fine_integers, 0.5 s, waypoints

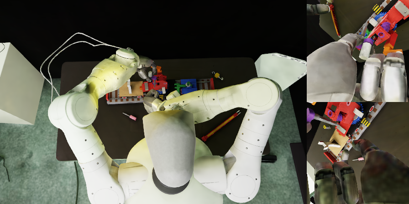R 372 32 254, 65 -14 -75, -21 -98 0, 17, tips -30 -83 197, -26 -104 195, -15 -76 99, 4 -80 92, 22 -87 79. L 478 43 273, -38 -26 -89, 91 -29 -30, 15, tips -31 92 191, -30 115 191, -12 79 97, 5 80 91, 24 86 80. Camera 3 52 1301, 32 -1 -95, -7 -100 -1
37235,3190,25447,28502,-3068,10853,1717,-2954,-8343,19651,-2557,-10353,19526,-1547,-7566,9945,371,-8023,9214,2206,-8714,7905,47793,4317,27272,-23872,-18552,7286,1511,-3101,9187,19124,-3025,11460,19094,-1227,7916,9734,528,8026,9116,2449,8561,8035

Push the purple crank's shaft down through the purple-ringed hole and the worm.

37226,3197,25457,28502,-3064,10867,2008,-2919,-8426,19605,-2556,-10349,19524,-1542,-7559,9952,376,-8016,9220,2206,-8714,7905,48990,4218,27563,-24805,-18517,6641,0,-3106,9175,19130,-3024,11461,19094,-1222,7908,9744,529,8026,9117,2449,8561,8035
